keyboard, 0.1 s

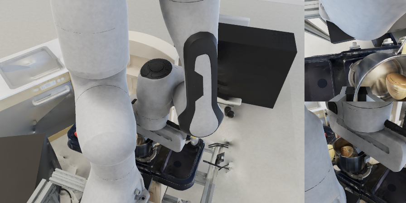R -6 645 494, -6 100 5, -87 -7 49, 3. Camera 732, 0 70 72, 100 0 0

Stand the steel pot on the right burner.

> x3
